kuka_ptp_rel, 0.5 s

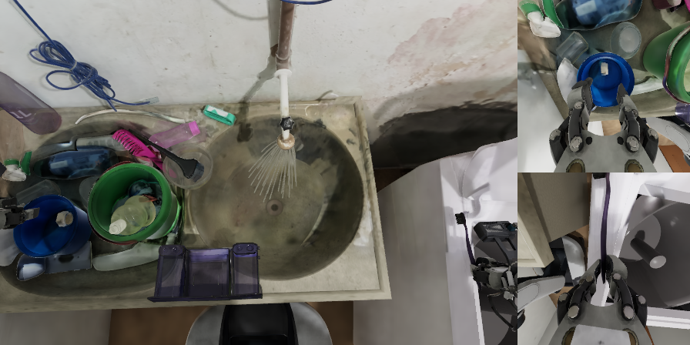R joints -153 -34 151 -116 -18 -4 69, 219 -524 84, 22 1 -98, 2 -100 0, 9. L joints 64 5 -52 -92 -4 -8 -50, 380 547 140, 32 -3 -95, -9 -100 0, 40. Camera 239 -2 854, 30 -1 -96, -3 -100 0

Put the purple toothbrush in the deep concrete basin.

R: PTP_REL {A1 0.00, A2 -0.72, A3 4.07, A4 -2.32, A5 1.87, A6 0.55, A7 4.06}
R: GRIP(0.0)
L: GRIP(42.1)
